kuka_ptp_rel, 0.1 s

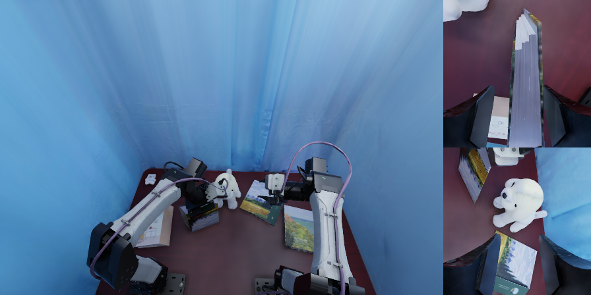R joints -12 72 78 -82 -67 -105, 251 -138 290, 28 88 -37, 88 -9 47, 47. L joints -25 81 70 -64 14 45, 237 97 146, 11 -33 -94, -95 -30 -1, 59. Camera -115 -22 881, 69 4 -72, 5 -100 -1

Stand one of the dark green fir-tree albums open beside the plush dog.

R: GRIP(47.2)
L: PTP_REL {A1 -0.16, A2 0.04, A3 -0.10, A4 -0.09, A5 -0.25, A6 -0.04}
L: GRIP(60.4)
